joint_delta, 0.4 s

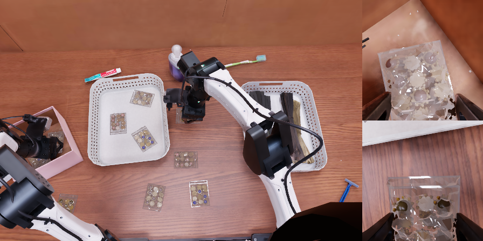R joints 30 139 126 -72 -12 -56, 413 21 80, -3 23 -97, 100 -8 -5, 52. L joints 45 118 75 -37 24 51, 334 485 30, 40 -18 -90, -17 -98 12, 57. Camera 6 58 896, 42 -1 -91, -3 -100 0

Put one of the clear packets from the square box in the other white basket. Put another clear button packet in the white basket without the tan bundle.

R500486524490501495459 L501434580396502503459
